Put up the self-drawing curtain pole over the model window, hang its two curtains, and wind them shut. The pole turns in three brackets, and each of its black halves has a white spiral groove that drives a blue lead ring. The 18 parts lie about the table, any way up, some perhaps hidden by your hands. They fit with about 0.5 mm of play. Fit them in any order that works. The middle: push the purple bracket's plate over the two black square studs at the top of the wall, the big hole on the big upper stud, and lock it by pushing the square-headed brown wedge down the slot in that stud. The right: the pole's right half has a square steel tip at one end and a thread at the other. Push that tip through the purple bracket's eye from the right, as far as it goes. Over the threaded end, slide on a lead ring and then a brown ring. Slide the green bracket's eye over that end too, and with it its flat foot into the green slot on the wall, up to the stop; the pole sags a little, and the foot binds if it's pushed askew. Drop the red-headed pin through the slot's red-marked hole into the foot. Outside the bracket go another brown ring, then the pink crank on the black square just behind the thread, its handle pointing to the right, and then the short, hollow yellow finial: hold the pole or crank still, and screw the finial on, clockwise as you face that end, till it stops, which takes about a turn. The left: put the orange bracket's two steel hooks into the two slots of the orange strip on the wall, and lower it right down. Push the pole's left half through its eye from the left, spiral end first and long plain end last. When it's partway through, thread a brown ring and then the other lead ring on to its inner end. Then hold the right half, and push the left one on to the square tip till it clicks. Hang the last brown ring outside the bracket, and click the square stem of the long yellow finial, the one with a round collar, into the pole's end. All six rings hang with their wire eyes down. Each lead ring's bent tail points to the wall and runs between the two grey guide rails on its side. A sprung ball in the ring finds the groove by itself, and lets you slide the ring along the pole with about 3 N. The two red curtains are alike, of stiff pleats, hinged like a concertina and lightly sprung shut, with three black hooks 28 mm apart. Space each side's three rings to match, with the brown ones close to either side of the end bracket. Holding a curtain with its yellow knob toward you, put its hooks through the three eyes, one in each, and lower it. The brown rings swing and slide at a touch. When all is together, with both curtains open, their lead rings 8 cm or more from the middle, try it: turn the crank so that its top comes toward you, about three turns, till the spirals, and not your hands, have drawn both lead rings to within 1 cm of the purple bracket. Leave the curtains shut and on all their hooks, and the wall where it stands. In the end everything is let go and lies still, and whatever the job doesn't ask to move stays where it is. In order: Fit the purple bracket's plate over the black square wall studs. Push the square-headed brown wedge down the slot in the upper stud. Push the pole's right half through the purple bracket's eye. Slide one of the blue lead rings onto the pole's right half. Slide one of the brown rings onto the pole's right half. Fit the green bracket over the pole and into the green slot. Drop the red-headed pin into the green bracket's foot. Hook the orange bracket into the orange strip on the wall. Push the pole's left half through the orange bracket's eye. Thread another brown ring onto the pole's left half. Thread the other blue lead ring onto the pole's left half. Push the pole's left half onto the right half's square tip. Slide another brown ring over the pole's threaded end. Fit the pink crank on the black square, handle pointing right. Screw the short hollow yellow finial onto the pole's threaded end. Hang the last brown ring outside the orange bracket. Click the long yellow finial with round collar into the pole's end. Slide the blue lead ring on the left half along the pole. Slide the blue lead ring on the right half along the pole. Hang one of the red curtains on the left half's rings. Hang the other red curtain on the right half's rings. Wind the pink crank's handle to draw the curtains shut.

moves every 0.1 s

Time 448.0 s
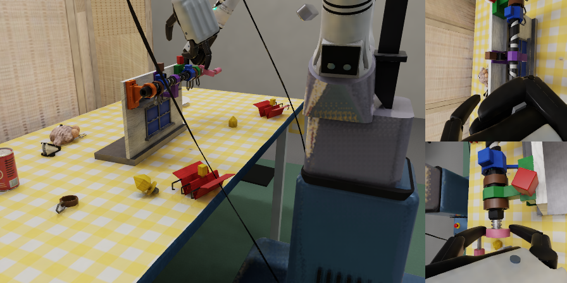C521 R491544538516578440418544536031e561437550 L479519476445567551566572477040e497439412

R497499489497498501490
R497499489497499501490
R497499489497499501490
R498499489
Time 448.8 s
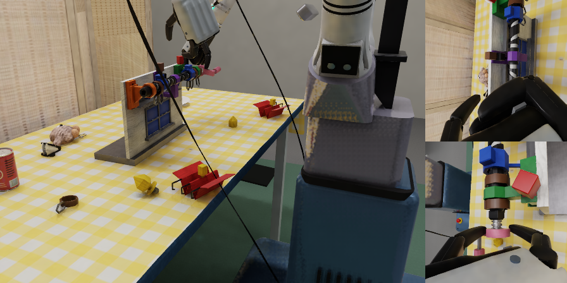C521 R491544537522578441419548533031e560439551 L479519476445567551566572477040e497439412

R497499488491504490490
R497499489491501486490
R497499489489503484490
R497499489490502484490
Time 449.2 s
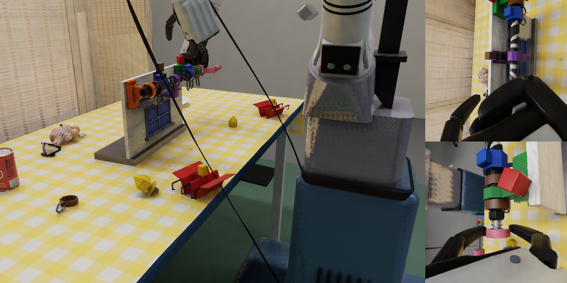C521 R491544537536566435431566529031e556447553 L479519476445567551566572477040e497439412

R497500489490502484490
R498500489496502498490
R498499489501502512490
R498499490503498517490
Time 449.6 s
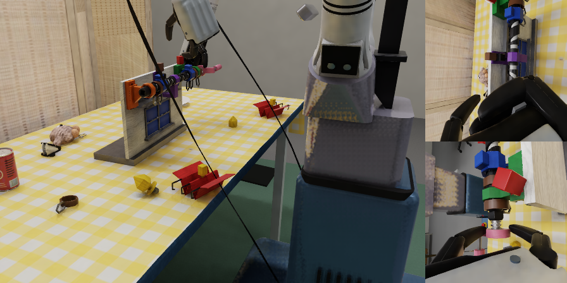C521 R491544537534566433431566531031e555448552 L479519476445567551566572477040e497439412

R498499491504498517490
R498499492504499518490
R497499494505498517490
R499499492503495511490
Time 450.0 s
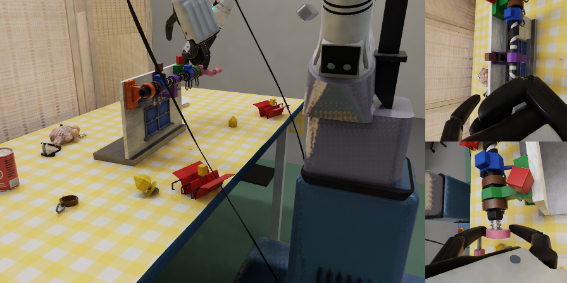C521 R491544537516577438420547537031e560437549 L479519476445567551566572477041e497439412

R501499491501493504490e501497499
R500499492499497501490e503503506
R499499492
R499499492
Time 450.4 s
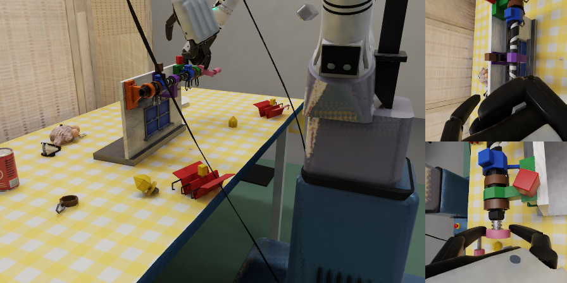C521 R491544537517578440418544535031e560436548 L479519476445567551566572477041e497439412

R499499492
R499499492
R499499492
R499499492
R499499492
R499499492
R499499492
R499499492
R499499492
R499499492
R499499492
R499499492
R499499492
R499499492
R499499492
R499499492
R499499492
R499499492
R499499492
R499499492
R499499492
R499499492
R499499492
R499499492
R499499492
R499499492
R499499492
R499499492
R499499492
R499499492
R499499492
R499499492
R499499492
R499499492
R499499492
R499499492
R499499492
R499499492
R499499492
R499499492
R499499492
R499499492
R499499493
R500499495
R500499496
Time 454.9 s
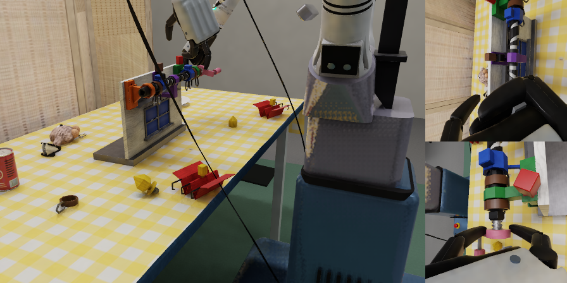C521 R491544537517578440417545534031e560436549 L479519476445567551566572477041e497439412

R500499497
R500499497
R500499497
R500499497
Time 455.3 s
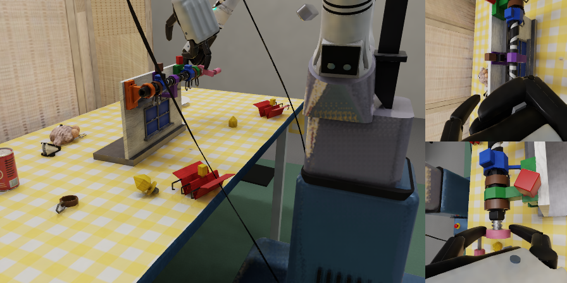C521 R491544537517578439417545534031e560436549 L479519476445567551566572477041e497439412

R500499497
R500499497
R500500497
R500500497
R500500497
R500500497
R500500497
R500500497
R500500497
R500500497
R500499498
hold
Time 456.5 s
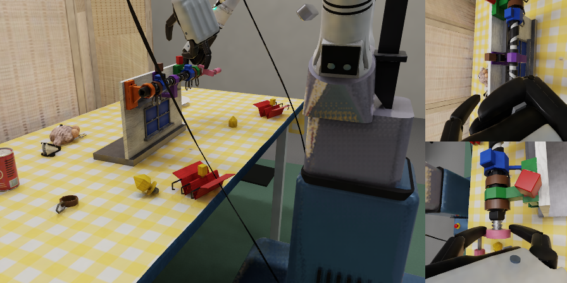C521 R491544536517578439417545534031e561436549 L479519476445567551566572477041e497439412

R500499499
R500499500
hold
hold
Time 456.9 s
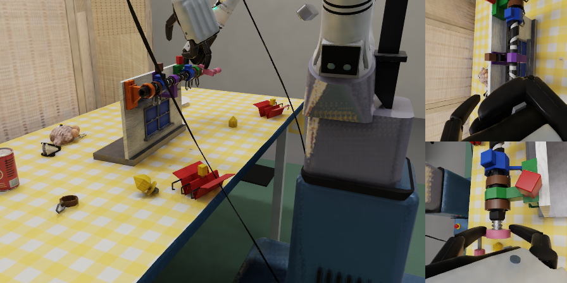C521 R491544536517577439417545533031e561436549 L479519476445567551566572477041e497439412

hold
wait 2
R500500499
R501501499
R501501499
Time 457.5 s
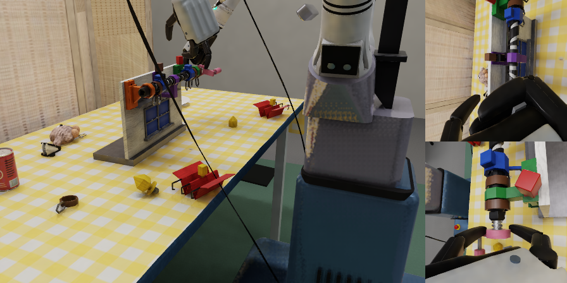C521 R491544536516577438417545534031e561436549 L479519476445567551566572477041e497439412

R502501498
R502502497
R502502497
R502502496
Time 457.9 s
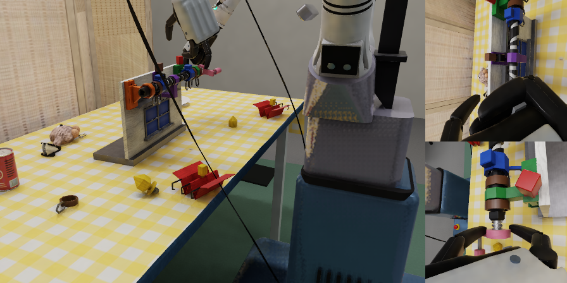C521 R491544536516577439417544534031e561436549 L479519476445567551566572477041e497439412

R502502496
R502502496
R502502497
R502502497
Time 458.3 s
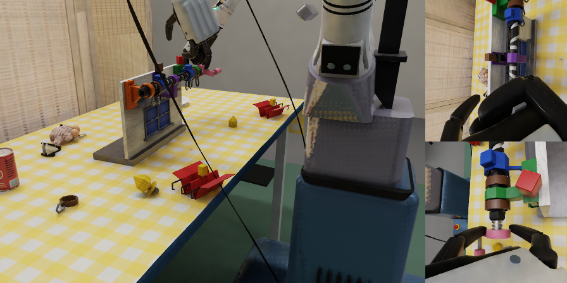C521 R491544536516577439417544534031e561436549 L479519476445567551566572477041e497439412

R501502497
R501502497
R501502497
R501502497
R501502497
R501502497
R501502497
R501502497
R501501497
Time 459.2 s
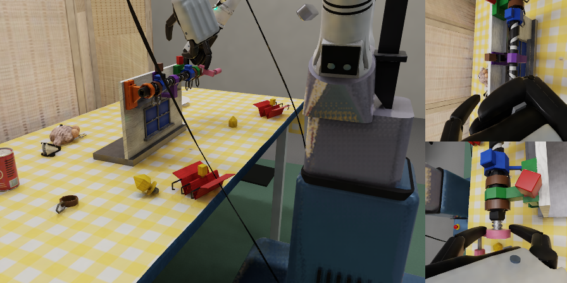C521 R491544536516577439417544534031e561436549 L479519476445567551566572477041e497439412

R501500497
R501499498
R501498498
R500498498
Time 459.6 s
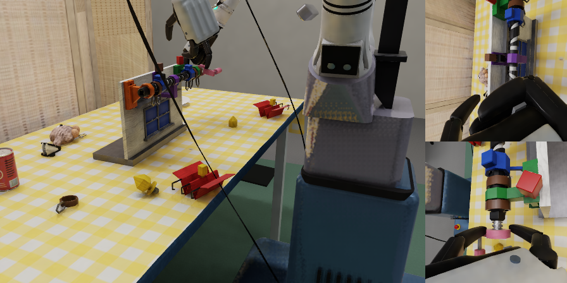C521 R492544536517577439417545534031e561436549 L479519476445567551566572477041e497439412

R500499498
R500500498
R500500497
R499500497
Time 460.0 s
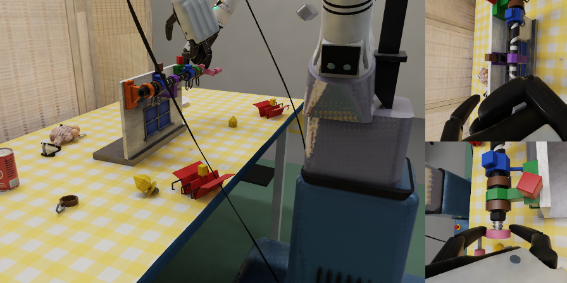C521 R492543536516577439417545534031e561435549 L479519476445567551566572477041e497439412

R499500496
R498500495
R499500495
R499500495
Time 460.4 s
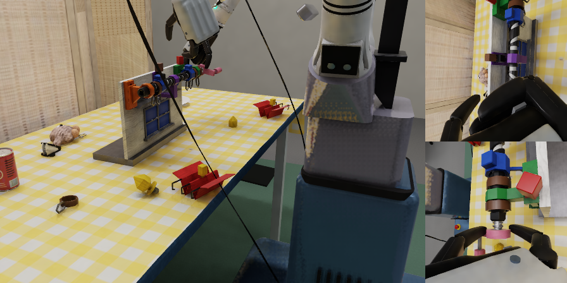C521 R492543536516578439417545535031e561435548 L479519476445567551566572477041e497439412

R499500495
R499500495
R499500495
R499500495
R499500495
R499500495
R499500495
R499500495
R499500495
R499500495
R499500495
R499500497
R500500499
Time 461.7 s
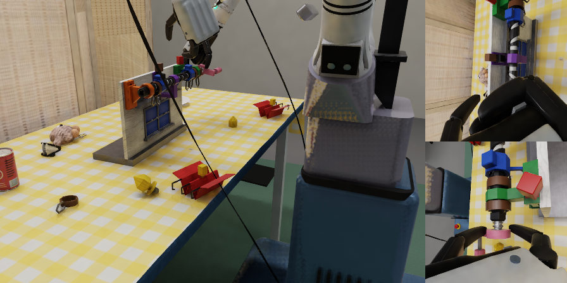C521 R492544536517578439417545534031e561435549 L479519476445567551566572477041e497439412

R501500501
R502500502
R502500504
R504501509
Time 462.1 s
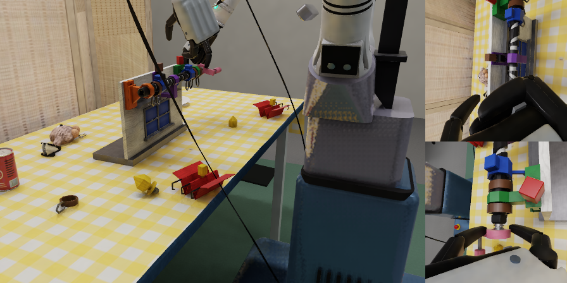C521 R491543535517577438416544532031e561436549 L479519476445567551566572477041e497439412

R503502507
R502502506
R503503506
R503503506
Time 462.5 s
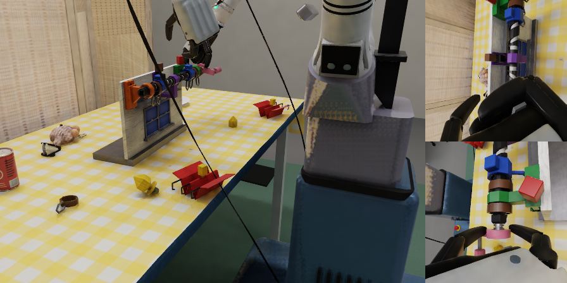C521 R491543535516576437416544532031e562436549 L479519476445567551566572477041e497439412

R503502506
R502502506
R502502506
R502502506
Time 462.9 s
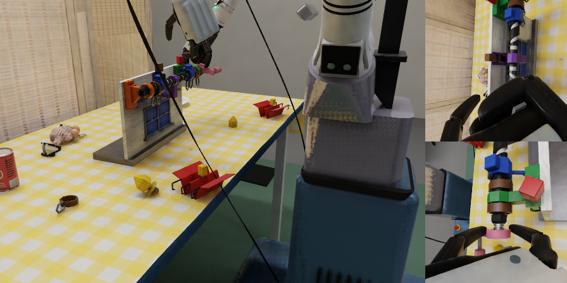C521 R492543535517576438416544532031e562435549 L479519476445567551566572477041e497439412

R503503506
R503503506
R503502506
R502502505
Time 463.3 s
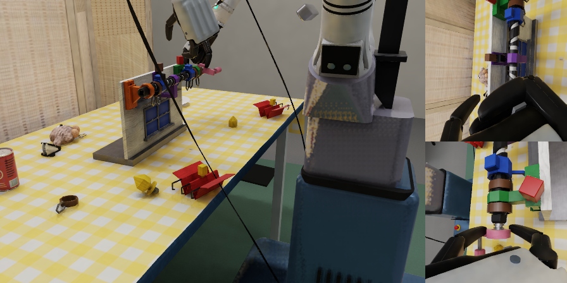C521 R492543535516576438416544532031e561435549 L479519476445567551566572477041e497439412

R502502505
R502502505
R502502505
R502503504
R502504502
R502503500
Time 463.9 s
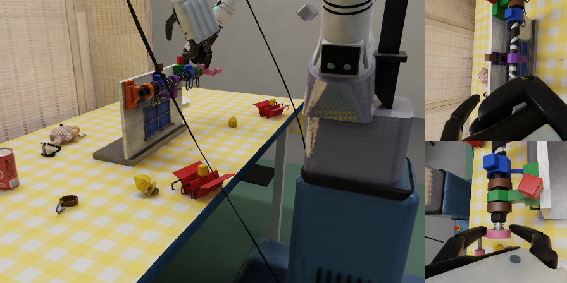C521 R492543535516577438417544533031e561435549 L479519476445567551566572477041e497439412

R502503498
R502503498
R503503499
R503502500
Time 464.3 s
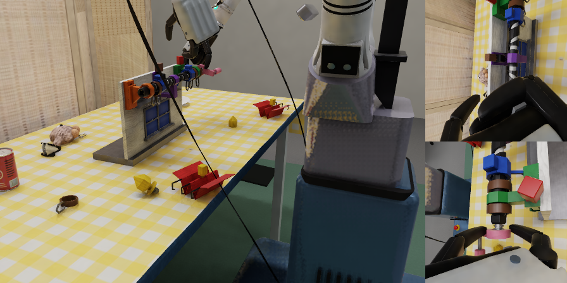C521 R491543535516577438417544533031e561435549 L479519476445567551566572477041e497439411

R503502500
R503502500
R503502500
R503502500
R503502500
R503502500
R503502500
R503502500
R503502500
R503502500
R503502500 L498514504505498505500
R503502500 L496528509509496510500
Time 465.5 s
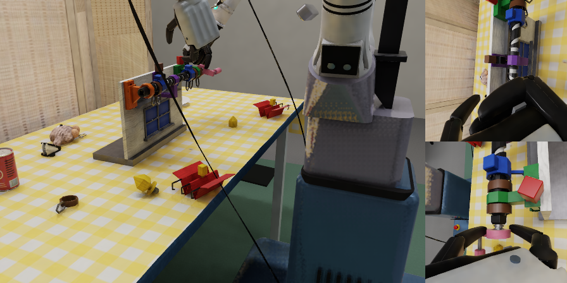C521 R491543535516577439417544533031e561435549 L479523477441561553563576482041e497438409

R503502500 L496531507511495512500
R503502500 L497526506511496512500
R503502500 L498516502507497508500
R503502500 L499513501506498506496
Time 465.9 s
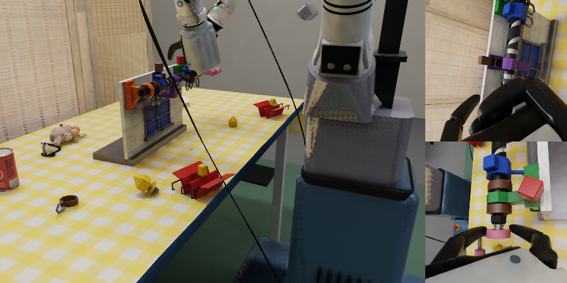C521 R491543535516577439417544533031e561435549 L478533479431546556552585495041e497438402

R503502500 L499514501507497507500
R503502500 L500514500507497506500
R503502500 L500509501505499504500
R503502500 L499508500505499504500
